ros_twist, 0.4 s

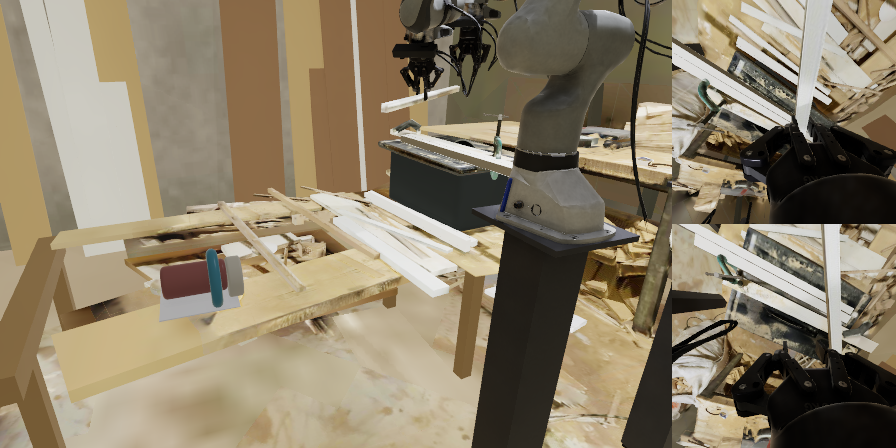R 671 28 658, -1 0 -100, 87 50 0, 51. L 579 253 599, 19 -19 -96, 74 67 1, 20. Camera -658 980 723, 88 -31 -37, -33 -94 0

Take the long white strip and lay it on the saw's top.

right_twist: {linear: {x: 0.000, y: 0.000, z: 0.000}, angular: {x: 0.00, y: 0.00, z: 0.00}}
right_gripper: {position: 0.050}
left_twist: {linear: {x: 0.025, y: -0.169, z: 0.018}, angular: {x: -0.01, y: 0.01, z: -0.41}}
left_gripper: {position: 0.000}
